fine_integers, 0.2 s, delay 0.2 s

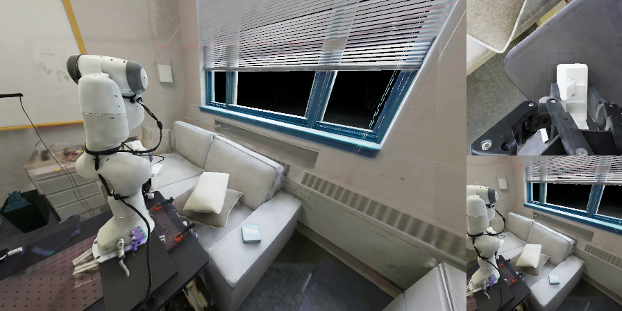R 112 247 349, 0 -13 -99, -64 -77 10, 30. Camera -26 -617 996, 65 62 -44, 71 -70 4
11199,24741,34883,28388,-10176,679,3047

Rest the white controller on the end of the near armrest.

11513,25316,39406,28376,-10192,679,0
